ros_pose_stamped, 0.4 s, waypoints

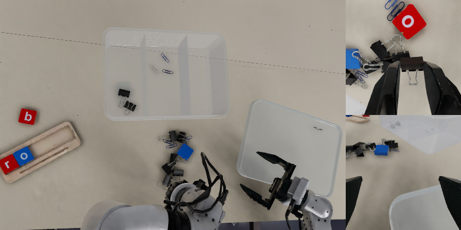R 242 -148 56, 51 84 -20, 85 -52 1, 82. L 199 41 52, 2 0 -100, -80 59 -1, 24. Camera 293 208 700, 11 -25 -96, 0 -97 25
right_pose: {position: {x: 0.2416, y: -0.1477, z: 0.0555}, orientation: {x: -0.674, y: -0.380, z: -0.554, w: 0.308}}
right_gripper: {position: 0.0818}
left_pose: {position: {x: 0.1989, y: 0.0406, z: 0.0523}, orientation: {x: -0.450, y: 0.893, z: -0.003, w: 0.007}}
left_gripper: {position: 0.0241}

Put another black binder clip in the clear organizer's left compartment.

right_pose: {position: {x: 0.2416, y: -0.1477, z: 0.0555}, orientation: {x: -0.674, y: -0.380, z: -0.554, w: 0.307}}
left_pose: {position: {x: 0.2037, y: 0.0466, z: 0.0793}, orientation: {x: -0.447, y: 0.894, z: 0.002, w: -0.003}}
left_gripper: {position: 0.0000}
